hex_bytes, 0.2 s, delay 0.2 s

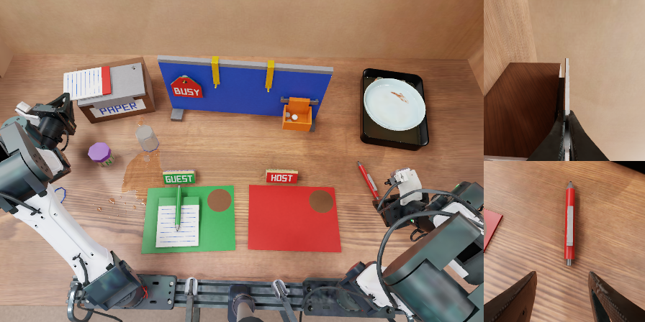R 375 750 263, -19 80 56, 95 1 30, 50. L -480 687 540, 11 5 99, 0 -100 5, 5. Camera 799, 1 89 45, 100 -1 0

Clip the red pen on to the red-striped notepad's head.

83783B7FC7DA8207EB78A800804800800800800FFF
